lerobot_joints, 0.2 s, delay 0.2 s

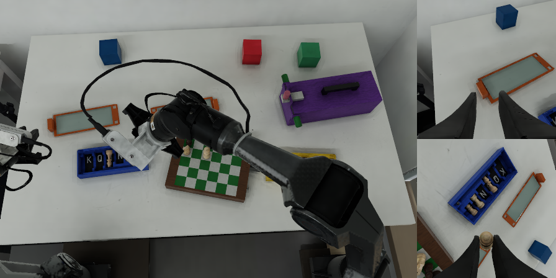R joints 52 116 -100 12 50 -96, 286 134 149, 19 47 -86, 56 67 49, 12. L joints 47 94 -35 92 -50 -43, 325 412 105, 81 -22 -55, -30 -95 -6, 23. Camera 0 -1 853, 37 -1 -93, -3 -100 0
{"right_j1.pos": 52.3, "right_j2.pos": 115.8, "right_j3.pos": -100.3, "right_j4.pos": 12.3, "right_j5.pos": 49.8, "right_j6.pos": -96.4, "right_grip.pos": 14, "left_j1.pos": 47.3, "left_j2.pos": 94.2, "left_j3.pos": -34.6, "left_j4.pos": 91.7, "left_j5.pos": -49.5, "left_j6.pos": -43.5, "left_grip.pos": 26}

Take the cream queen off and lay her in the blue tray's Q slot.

{"right_j1.pos": 61.5, "right_j2.pos": 124.9, "right_j3.pos": -112.9, "right_j4.pos": -5.2, "right_j5.pos": 49.6, "right_j6.pos": -91.7, "right_grip.pos": 0, "left_j1.pos": 49.2, "left_j2.pos": 96.9, "left_j3.pos": -37.4, "left_j4.pos": 95.0, "left_j5.pos": -57.7, "left_j6.pos": -45.0, "left_grip.pos": 27}
